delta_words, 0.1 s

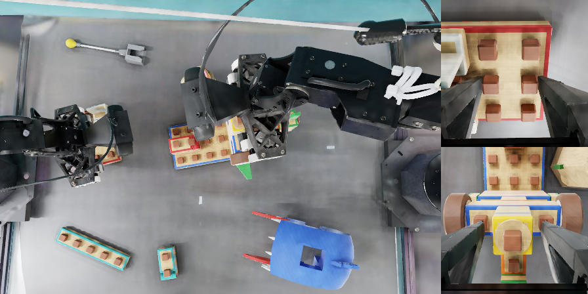R 36 533 110, -26 97 -4, -18 0 98, 47. L -274 691 76, 0 100 0, 26 0 -96, 45. Camera 721, 0 99 12, 100 0 0

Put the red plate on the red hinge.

R right 0 open 1 L up 2 away 1 tipaway 0 close 45
